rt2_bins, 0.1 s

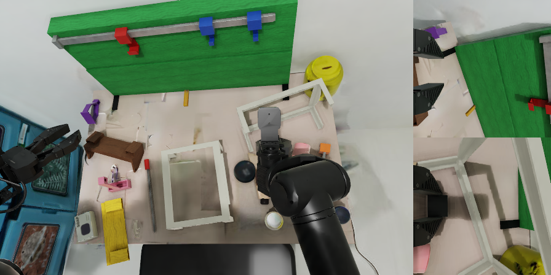R 400 -221 25, 49 0 -87, -1 -100 0, 36. L 400 324 180, 75 -35 -56, -42 -91 0, 40. Camera 150 -205 829, 32 21 -93, 3 -98 -21

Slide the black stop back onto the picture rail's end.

0 126 128 130 128 128 128 130 128 128 128 128 128 128 157
